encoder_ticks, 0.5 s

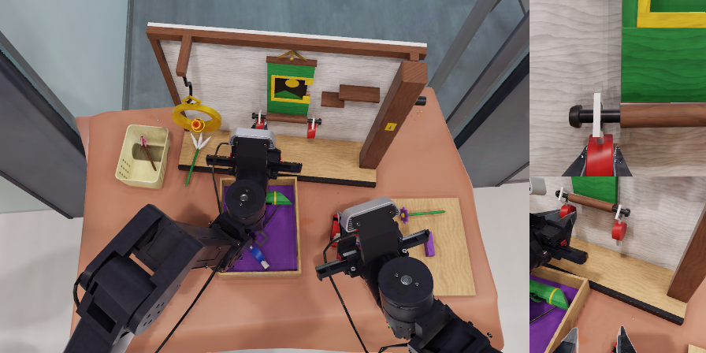R joints 38 73 20 30 20 7, 314 -138 151, 87 25 -42, 28 -96 2, 25. L joints -39 144 72 73 -32 0, 510 1 86, 99 -13 -5, -13 -99 0, 14. Camera 126 -3 813, 37 0 -93, -3 -100 -1
2482,2876,2271,2388,2276,2129,25,1606,3686,2863,2874,1687,2052,14

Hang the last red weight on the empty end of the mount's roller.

2482,2876,2271,2388,2276,2129,26,1606,3687,2863,2864,1686,2049,27
